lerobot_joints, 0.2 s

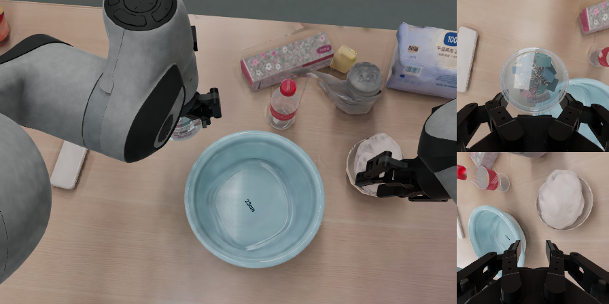R joints 16 -16 -29 -163 36 141 -73, 348 -239 132, 6 49 -87, -22 -85 -49, 40. L joints 19 -6 -41 -146 -6 142 -71, 423 82 159, 2 0 -100, 15 -99 1, 77. Camera 142 -16 883, 31 2 -95, 6 -100 0
{"right_j1.pos": 16.4, "right_j2.pos": -15.8, "right_j3.pos": -29.0, "right_j4.pos": -162.8, "right_j5.pos": 35.7, "right_j6.pos": 140.5, "right_j7.pos": -72.6, "right_grip.pos": 47, "left_j1.pos": 19.2, "left_j2.pos": -5.5, "left_j3.pos": -41.3, "left_j4.pos": -145.5, "left_j5.pos": -5.9, "left_j6.pos": 142.3, "left_j7.pos": -71.0, "left_grip.pos": 90}

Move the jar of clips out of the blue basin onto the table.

{"right_j1.pos": 17.9, "right_j2.pos": -16.3, "right_j3.pos": -34.5, "right_j4.pos": -163.8, "right_j5.pos": 41.9, "right_j6.pos": 134.2, "right_j7.pos": -82.5, "right_grip.pos": 47, "left_j1.pos": 21.7, "left_j2.pos": 0.1, "left_j3.pos": -39.6, "left_j4.pos": -141.1, "left_j5.pos": 0.0, "left_j6.pos": 141.1, "left_j7.pos": -70.6, "left_grip.pos": 43}
